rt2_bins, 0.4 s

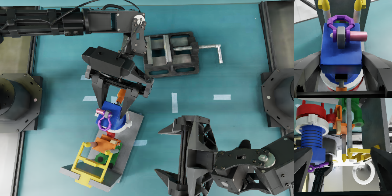R -158 -22 227, 9 64 -76, -99 13 -1, 74. L -61 95 197, -80 31 -52, 36 93 0, 46. Camera -142 2 673, 23 2 -97, -1 -100 -2

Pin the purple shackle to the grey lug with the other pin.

0 128 128 128 128 128 128 10 128 128 119 128 128 128 147
